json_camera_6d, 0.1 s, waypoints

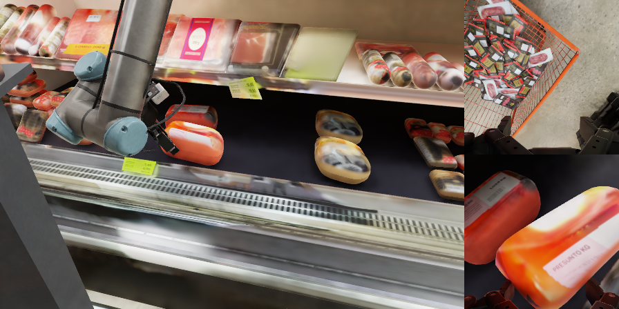R -180 -32 888, 38 51 77, 52 58 -63, 88. L -640 -87 -394, -47 78 42, 14 54 -83, 87. Camera 508, 0 -83 -55
{"right": {"position": [-0.180, -0.032, 0.888], "rotation": [0.766, -0.641, 0.045, 0.520, 0.577, -0.630], "gripper": 0.088}, "left": {"position": [-0.640, -0.087, -0.394], "rotation": [0.872, 0.332, 0.360, 0.139, 0.536, -0.833], "gripper": 0.087}}

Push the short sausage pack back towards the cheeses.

{"right": {"position": [-0.162, -0.028, 0.884], "rotation": [0.781, -0.624, 0.014, 0.479, 0.585, -0.655], "gripper": 0.088}, "left": {"position": [-0.640, -0.087, -0.394], "rotation": [0.872, 0.332, 0.360, 0.140, 0.536, -0.833], "gripper": 0.087}}
